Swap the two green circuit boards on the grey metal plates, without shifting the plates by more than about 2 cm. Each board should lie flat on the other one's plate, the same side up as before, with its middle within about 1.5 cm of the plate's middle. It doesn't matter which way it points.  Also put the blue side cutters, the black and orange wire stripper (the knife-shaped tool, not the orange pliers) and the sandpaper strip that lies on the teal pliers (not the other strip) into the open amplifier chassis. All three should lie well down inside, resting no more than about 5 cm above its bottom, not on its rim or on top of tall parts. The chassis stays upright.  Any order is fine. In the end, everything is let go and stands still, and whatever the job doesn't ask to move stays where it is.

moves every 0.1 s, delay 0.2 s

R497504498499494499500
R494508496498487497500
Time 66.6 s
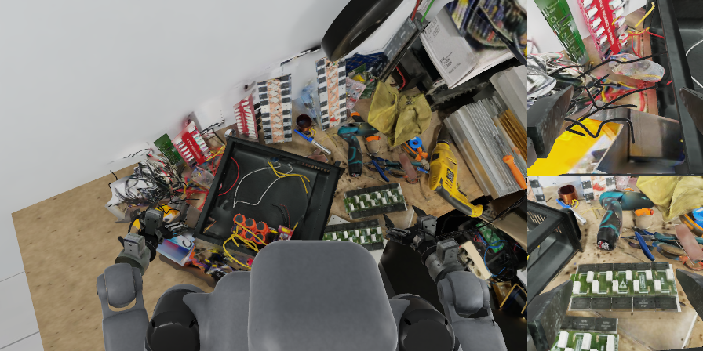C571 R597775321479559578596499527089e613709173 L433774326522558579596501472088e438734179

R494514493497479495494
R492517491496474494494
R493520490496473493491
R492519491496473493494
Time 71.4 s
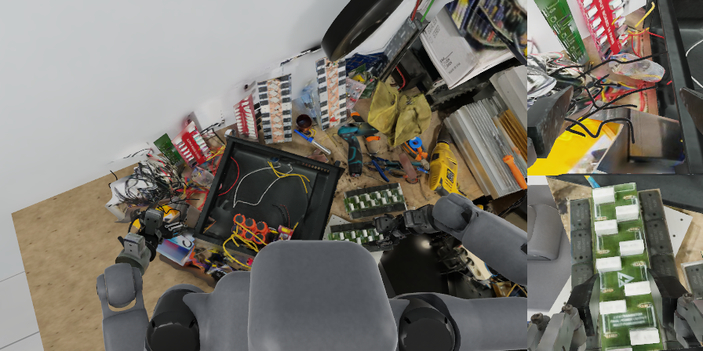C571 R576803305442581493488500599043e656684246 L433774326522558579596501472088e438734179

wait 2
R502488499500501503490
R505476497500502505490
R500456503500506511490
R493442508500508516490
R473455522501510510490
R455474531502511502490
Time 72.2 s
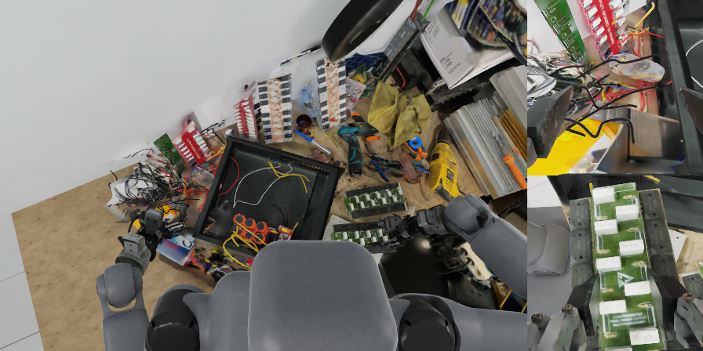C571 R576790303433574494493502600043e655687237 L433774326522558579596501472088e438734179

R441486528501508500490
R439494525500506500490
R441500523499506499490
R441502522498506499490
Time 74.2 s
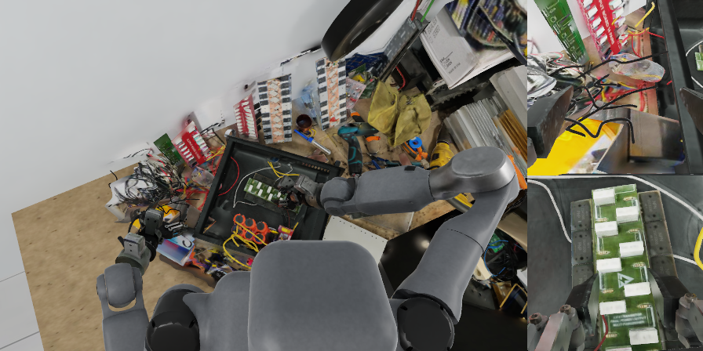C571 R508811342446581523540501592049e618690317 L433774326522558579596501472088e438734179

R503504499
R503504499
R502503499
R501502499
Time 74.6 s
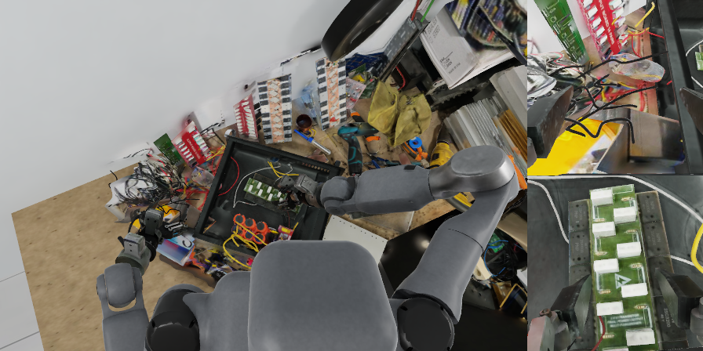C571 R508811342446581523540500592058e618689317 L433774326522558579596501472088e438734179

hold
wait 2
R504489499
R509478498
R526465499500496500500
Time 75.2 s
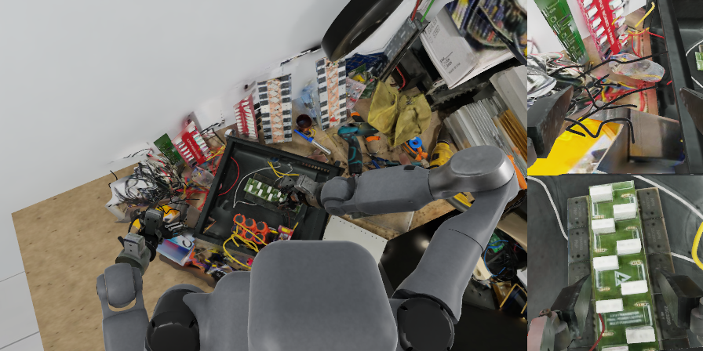C571 R509811342446581523540500592058e619688316 L433774326522558579596501472088e438734179

R542459499501493499500
R554458504502493498500
R555459502502493498500
R558462503502493498500
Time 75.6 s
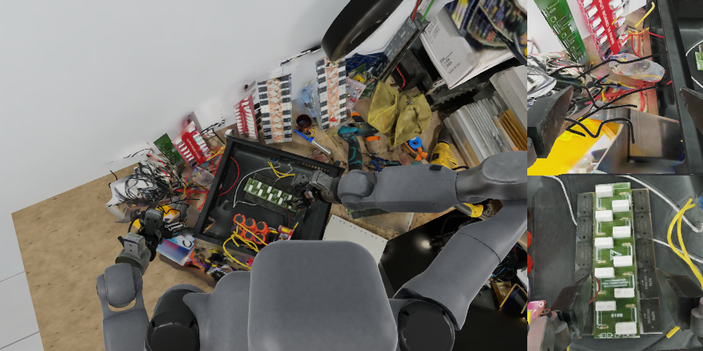C571 R520799340446582518532500595058e629678307 L433774326522558579596501472088e438734179

R559464502502492499500
R563472503501490496500
R566479505500489493500
R567490506501488491500
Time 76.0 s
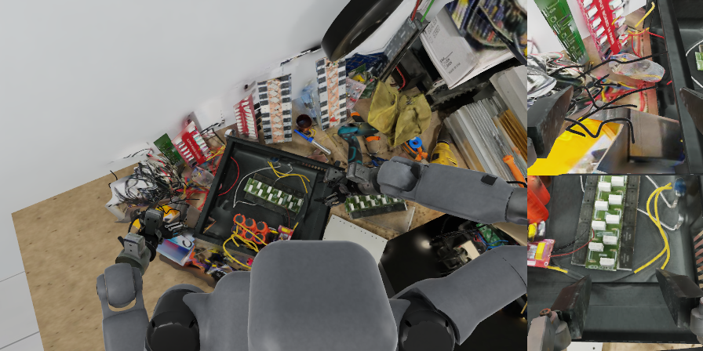C571 R546785337447584509516499599058e643666286 L433774326522558579596501472088e438734179

R567498506501487490500e509497477
R565510503500488488500e505500488
R563517504500490488500
R556526500500492488500
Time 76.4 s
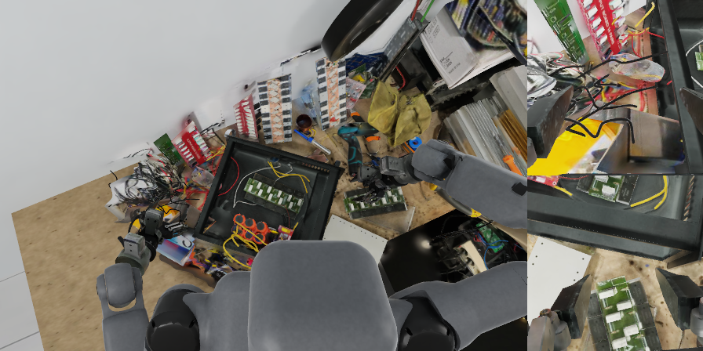C571 R570784337458591501497498600058e647663277 L433774326522558579596501472088e438734179

R551531500500493488500
R534525497500495491500
R523517498500497494500
R509507498
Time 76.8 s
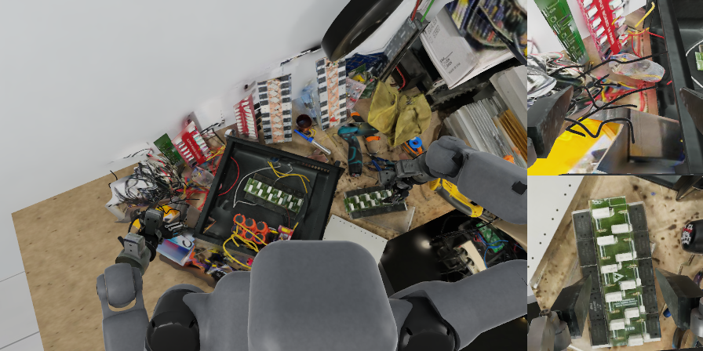C571 R592794338473596497485499599058e646663278 L433774326522558579596501472088e438734179

R503502499
hold
hold
R496510500
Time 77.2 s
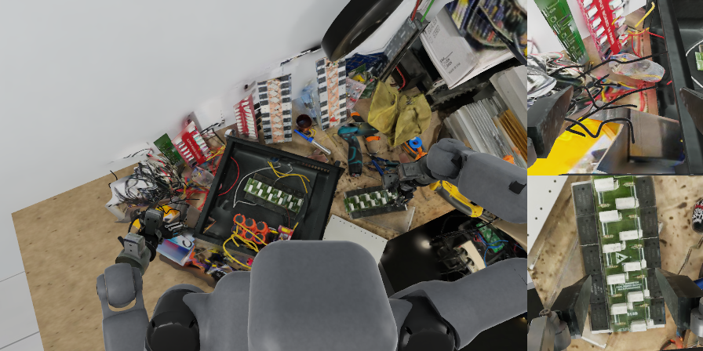C571 R596797337477597496483500599058e645663280 L433774326522558579596501472088e438734179

R494520500499500501500
R492526498
R493527499
R493522498
R495516498
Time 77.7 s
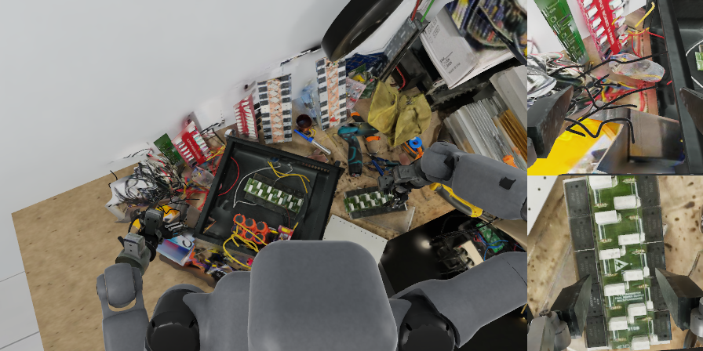C571 R594805337477597496483500599058e644665285 L433774326522558579596501472088e438734179

R497508500500500500487
R498502500500500500487
R498499501500500501472
R498499501500500501479
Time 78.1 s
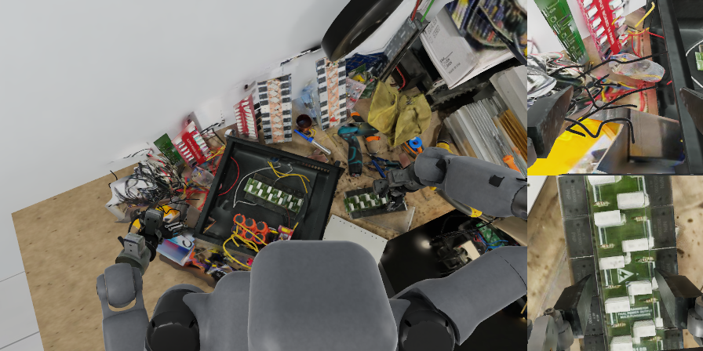C571 R593810336477597495483501599049e642668289 L433774326522558579596501472088e438734179

R498500501500500500486
R498499501500500500486
R500487501500500500486
R501475501
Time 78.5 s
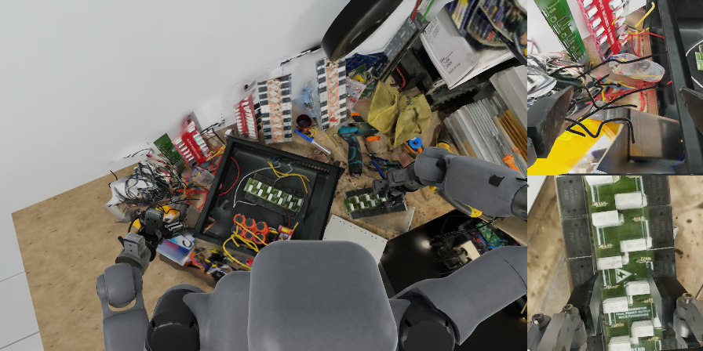C571 R593810337477597495483501599042e642667288 L433774326522558579596501472088e438734179

R501471504
R501474504
R500485502
R499494502
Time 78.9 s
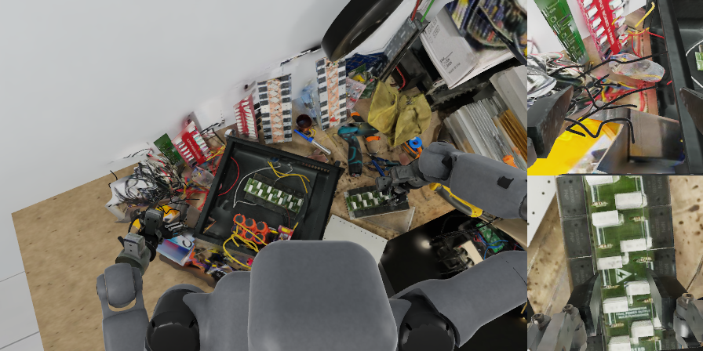C571 R593802336477597495483501599042e643665285 L433774326522558579596501472088e438734179

R499498501
hold
Re503503496
Re503503496
R498499501
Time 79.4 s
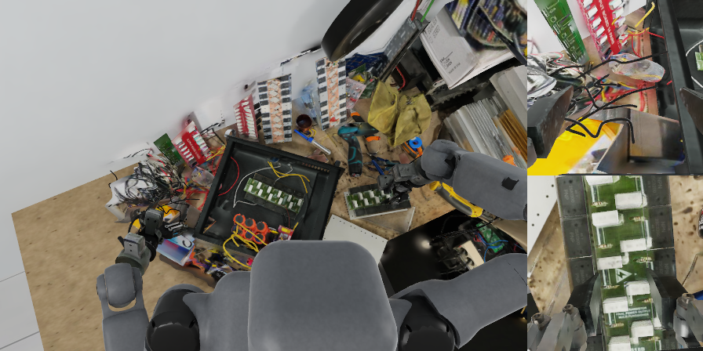C571 R594800337477597495483501599042e644664283 L433774326522558579596501472088e438734179

hold
hold
hold
hold
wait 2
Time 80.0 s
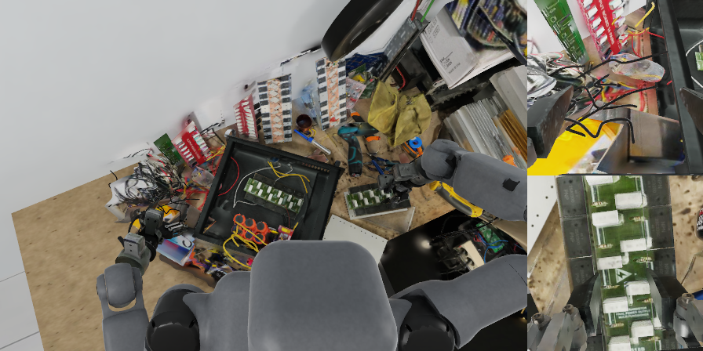C571 R593800337477597496483500599042e645665281 L433774326522558579596501472088e438734179

R493502488500506500490
R487503477500513500490
R474504457500521501490
R468506447500526501490
R462506438499527503490
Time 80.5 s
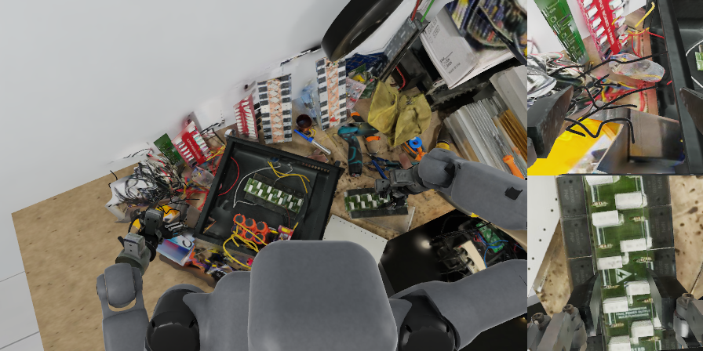C571 R590801332478597500497500600042e648667276 L433774326522558579596501472088e438734179

R462506439499527502490
R468511449499521502490
R474514459498514502490
R488516478499508501490e496497520
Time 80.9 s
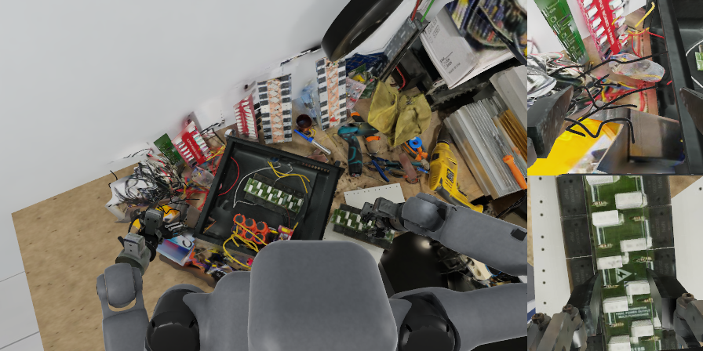C571 R578804312479597510536499593042e654676261 L433774326522558579596501472088e438734179

R495516488e493490529
R502511496499499499517
R504506498499499498517
R502502498499500499514
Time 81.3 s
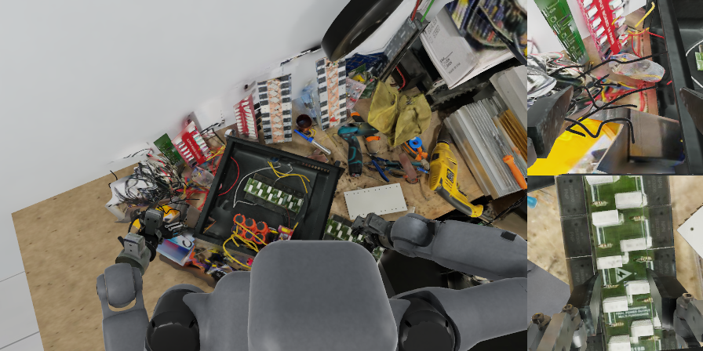C571 R573809304478597511545500589043e653676265 L433774326522558579596501472088e438734179

R502501499500500500505e498495507
Re498495506
R503502499
hold
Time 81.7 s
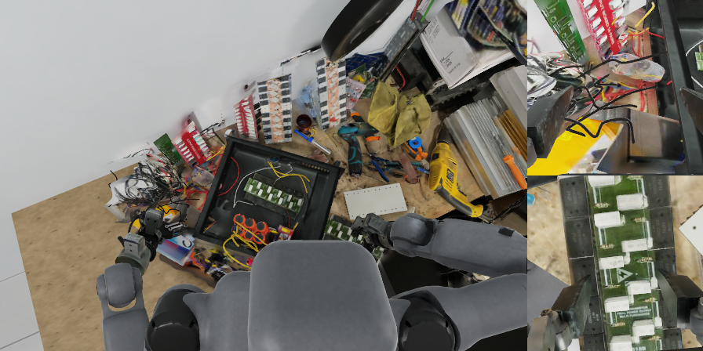C571 R573810304478597511545500589058e652675268 L433774326522558579596501472088e438734179

hold
hold
hold
hold
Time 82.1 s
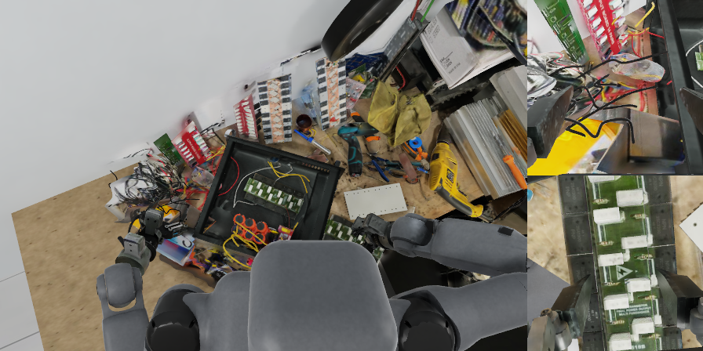C571 R573810304478597511545500589058e652675269 L433774326522558579596501472088e438734179

hold
R499488500
R499476501
R481463511e496481503
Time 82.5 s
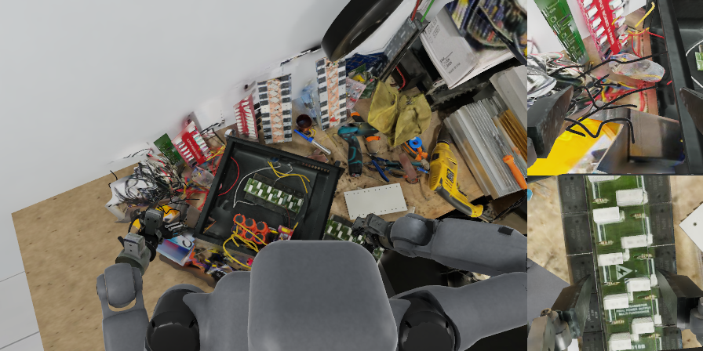C571 R574809303479597510545500589058e652674269 L433774326522558579596501472088e438734179

R466456521e486470530
R457455528503496501500
R453457530503496501500
R448467531502497501500e463468556
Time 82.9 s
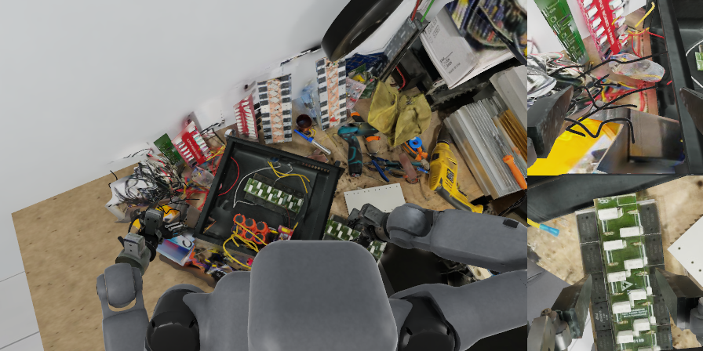C571 R566796308478597510546502589058e649667272 L433774326522558579596501472088e438734179

R444475533502496502500e452467562
R445490535503496501500
R443501535503497501500
R443515531501497501500e437497558
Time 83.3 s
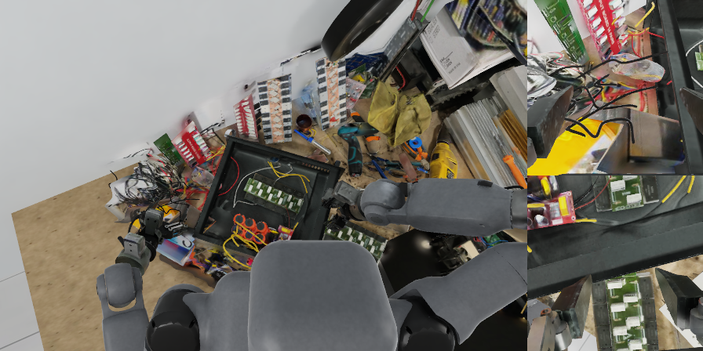C571 R545784320476596511544501590058e634656293 L433774326522558579596501472088e438734179

R444524530501497502500e433502553
R452530528
R456532525
R466524517e458513524
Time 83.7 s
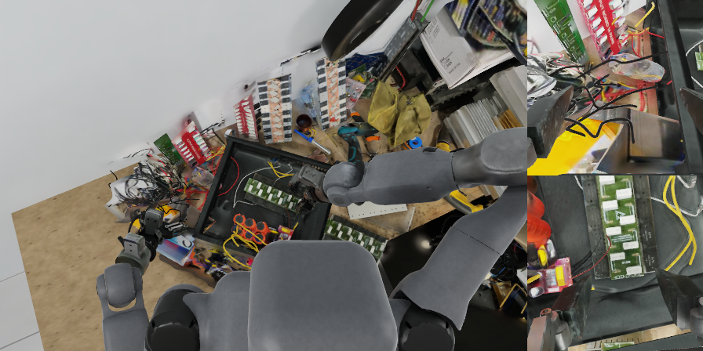C571 R524790333473596513542500591058e612655314 L433774326522558579596501472088e438734179

R476515511e469505514
R491507505
R498504501
R500502499
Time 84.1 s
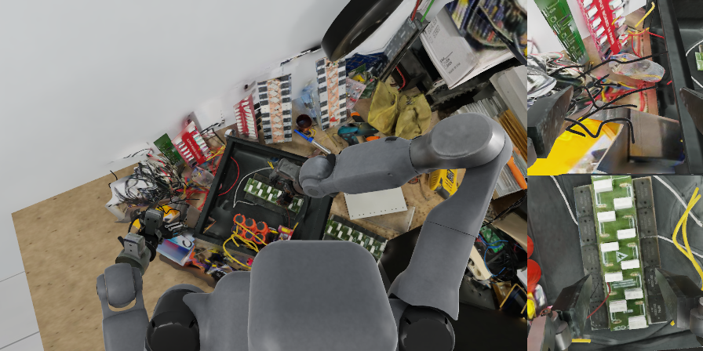C571 R512798340473595513541500591058e597660324 L433774326522558579596501472088e438734179

hold
hold
R500501498
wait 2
R497510500500499501500
R493521501
R493528502500499501500
R492529503
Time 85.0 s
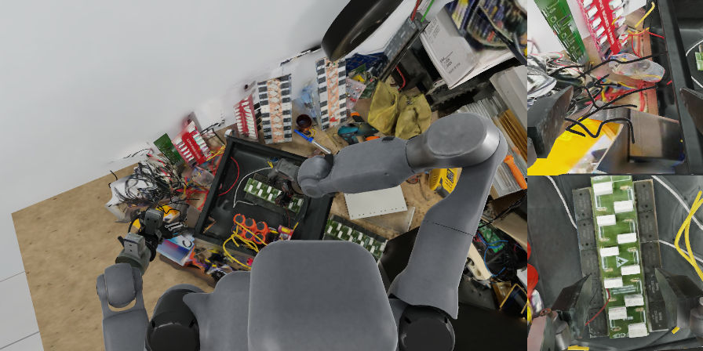C571 R511800340472595512541500591058e596663325 L433774326522558579596501472088e438734179

R495523502
R496517501
R498509502500500500488
R499504502500500500488
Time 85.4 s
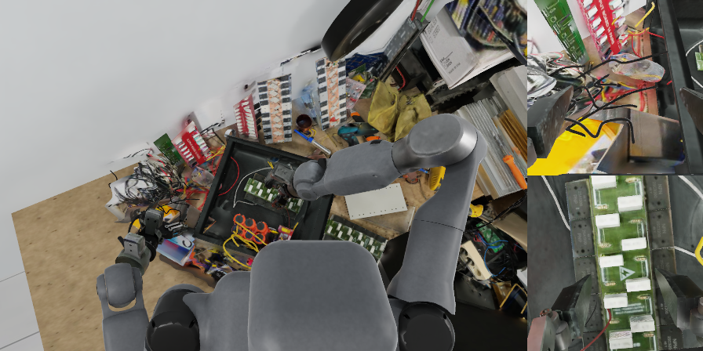C571 R508811341471595512540500592058e592670328 L433774326522558579596501472088e438734179

R500500502500500500473e505506500
R500500501500500500479e506506499
R499499500500501500486
R499499500500501500486
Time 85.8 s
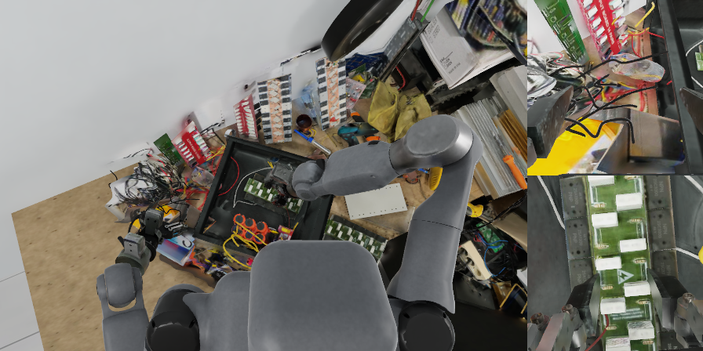C571 R508812341472595512539500592043e591672328 L433774326522558579596501472088e438734179

R500487500500500500486
R502475499
R501470501
R501472503
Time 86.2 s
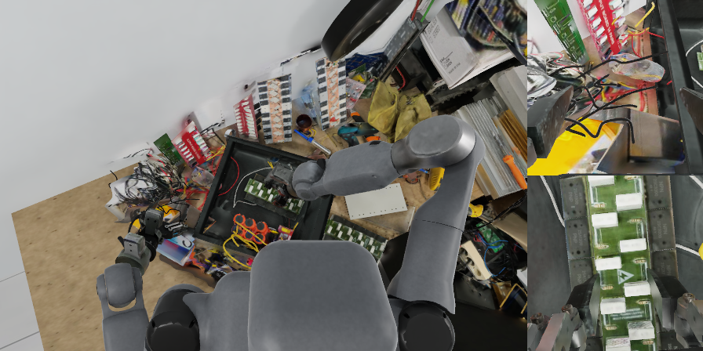C571 R509810340472595511540501592043e593671328 L433774326522558579596501472088e438734179

R500483502
R499492503
R499498502
R499498502
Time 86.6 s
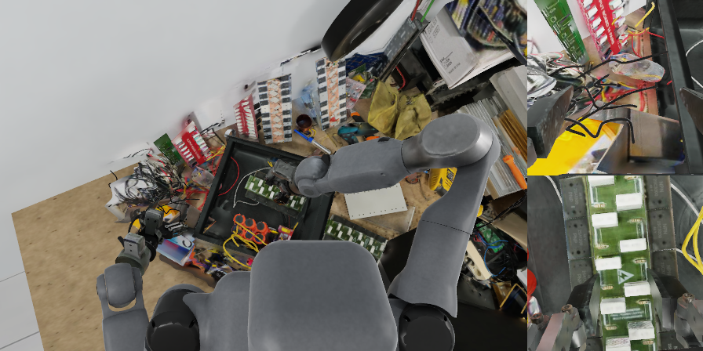C571 R509802340472595512540501592043e596665326 L433774326522558579596501472088e438734179

R499498502
R499498502
R499498501
hold
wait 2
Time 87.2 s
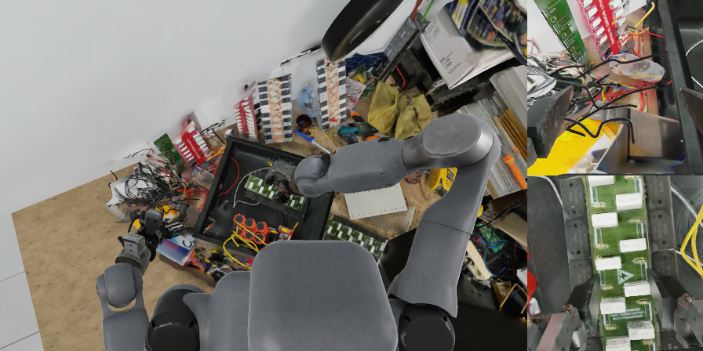C571 R509802341472595512540500592043e596665325 L433774326522558579596501472088e438734179

hold
R501487500501499501490
R503475500502498503490
R511456501503496506490
R520444501503494508490e542457464
R541452502503493506490e547458456
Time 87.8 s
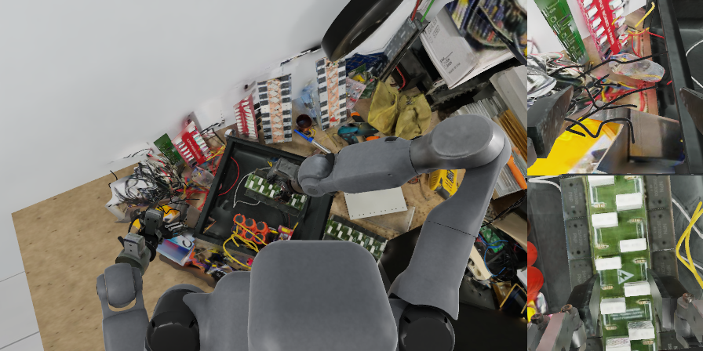C571 R510795340468594512537500593043e601661322 L433774326522558579596501472088e438734179

R557466502502491502490
R568486499500492500490
R568495501500493500490
R571502499500494500490
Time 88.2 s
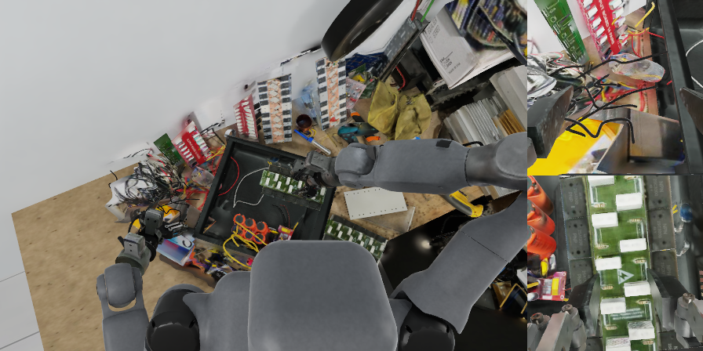C571 R529778339460591509522500597043e620648304 L433774326522558579596501472088e438734179

R570503501500494500490
R570503500500495500490
R571503501500494499490e530508461
R571502500500494499490e528512462
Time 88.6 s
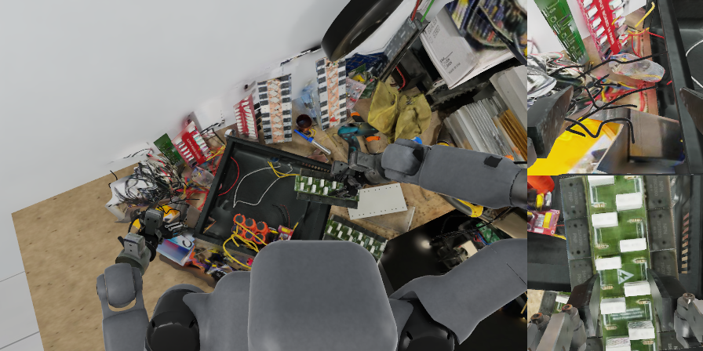C571 R552778338459591505512500599043e632646290 L433774326522558579596501472088e438734179

R569502502500494500490
R569502501500494500490
R571503501500494500490
R560518501501493498490
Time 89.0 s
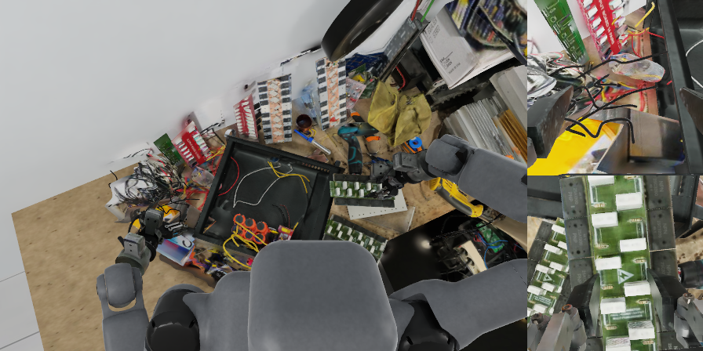C571 R579779336459591499499500600043e642650277 L433774326522558579596501472088e438734179

R550534502501492496490e504517509
R515550497499492494490
R487559498500495493490
R477552495499495494490
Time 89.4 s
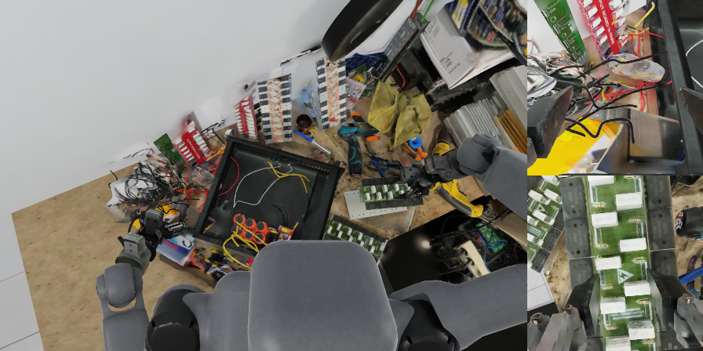C571 R600788337463593497488499599043e644655276 L433774326522558579596501472088e438734179

R483544491498496496490
R493531495499498498490
R499521497
R501511499499499500517
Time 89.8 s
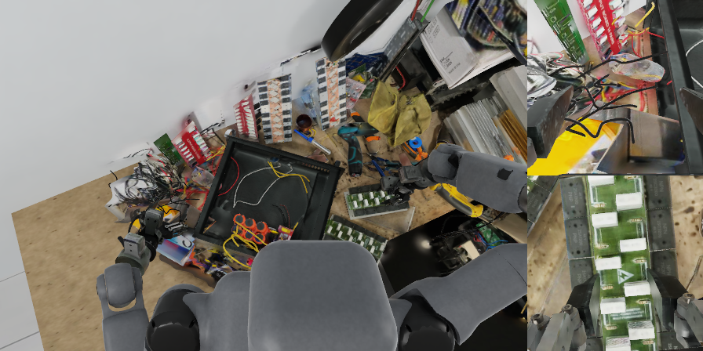C571 R594806337469595496483499599043e639660290 L433774326522558579596501472088e438734179

R501505499499499500517
R501502500500500500514e502503499
R501502498499500499505
R501502497
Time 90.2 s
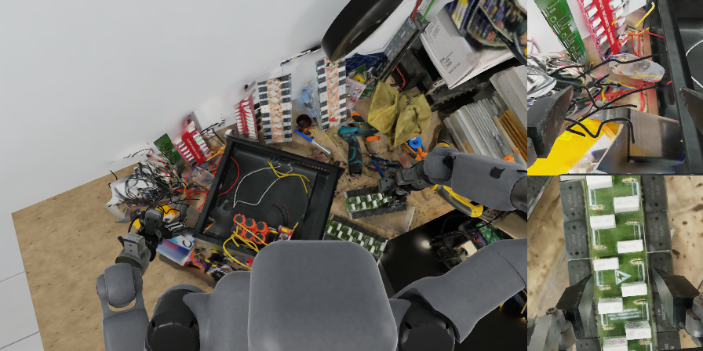C571 R593810337469595495482499598056e638663293 L433774326522558579596501472088e438734179

hold
hold
hold
hold
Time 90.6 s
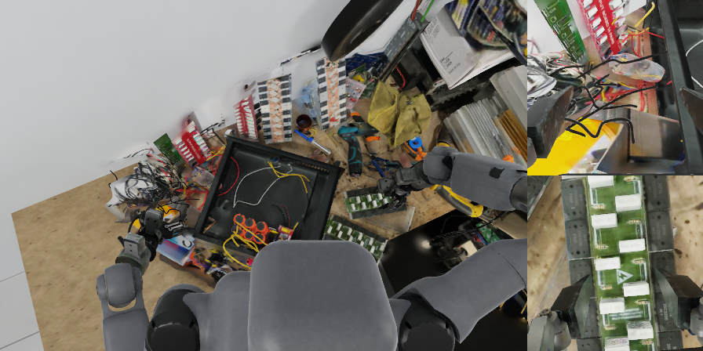C571 R593810337470595494482500598058e638663292 L433774326522558579596501472088e438734179

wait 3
R502489500
R504478501
R504474510501510500500
R504476516501519500500
R504486522500523500500
R504494529500525499500
